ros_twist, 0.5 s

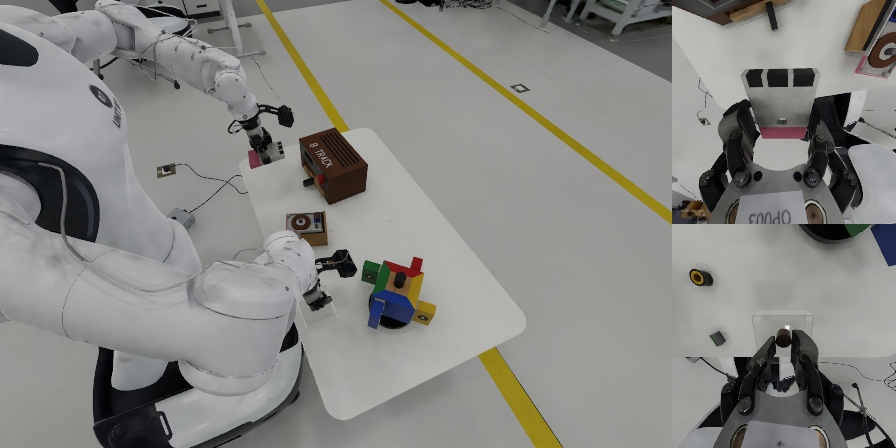R 389 -197 70, 28 1 -96, 0 -100 -1, 21. L 390 275 201, 20 -3 -98, -15 -99 0, 73. Camera 281 -559 865, 24 57 -78, 92 -39 0

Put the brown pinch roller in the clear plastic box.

right_twist: {linear: {x: 0.000, y: 0.000, z: -0.047}, angular: {x: -0.01, y: 0.00, z: -0.01}}
right_gripper: {position: 0.017}
left_twist: {linear: {x: 0.000, y: 0.000, z: 0.000}, angular: {x: 0.00, y: 0.00, z: 0.00}}
left_gripper: {position: 0.066}
